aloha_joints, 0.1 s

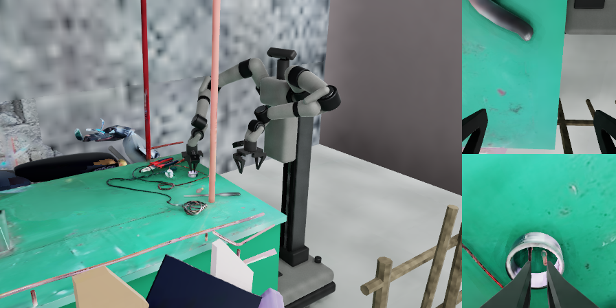R joints -55 47 -77 -101 21 58 -34, 395 -190 35, 1 1 -100, 94 -35 1, 12. L joints -54 72 -74 -142 -7 59 -57, 310 172 141, 3 0 -100, -100 1 -3, 89. Camera 1312 1494 817, -53 -78 -34, -83 56 0
[-0.943, 1.261, -1.288, -2.483, -0.121, 1.032, -1.000, 0.99, -0.964, 0.813, -1.337, -1.760, 0.372, 1.005, -0.598, 0.14]

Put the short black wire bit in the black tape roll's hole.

[-0.938, 1.268, -1.291, -2.484, -0.123, 1.028, -0.993, 0.99, -1.003, 0.835, -1.340, -1.795, 0.390, 1.033, -0.615, 0.14]
